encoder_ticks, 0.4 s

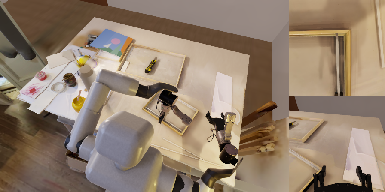R joints -8 18 31 -125 11 49 40, 463 -325 109, 91 28 -29, 29 -96 -2, 71. L joints -108 3 113 -85 -50 55 -55, 371 -49 16, 0 0 -100, -97 26 0, 4. Camera -94 -120 985, 50 21 -84, 38 -92 -1
1961,2249,2402,629,2177,2603,2507,71,815,2077,3334,1081,1474,2673,1418,4

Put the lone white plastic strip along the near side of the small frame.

1961,2249,2402,629,2177,2603,2507,71,804,2075,3333,1084,1473,2670,1407,19
